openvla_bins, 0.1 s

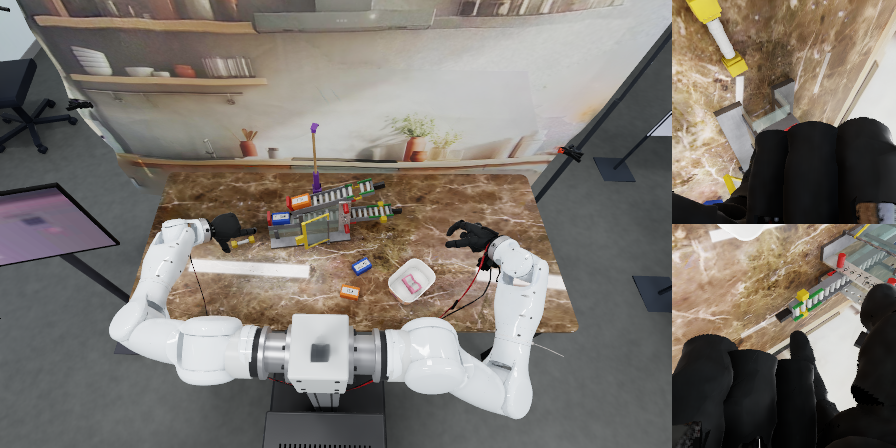R 362 57 1137, -93 5 36, -30 46 -83, 51, tips -6 -108 213, 5 -178 200, -24 -127 100, -12 -128 91, 9 -120 81. L -371 33 1330, 1 35 94, 77 -60 22, 94, tips -72 84 200, -54 207 201, -28 125 101, -16 123 93, 2 118 87. Camera 1264, 0 -53 -85

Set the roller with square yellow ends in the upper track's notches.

128 128 128 128 128 128 131 128 128 128 128 128 128 128 128 128 128 128 128 128 128 128 128 128 134 137 126 140 245 128 128 128 128 128 128 128 128 128 128 128 128 128 128 128
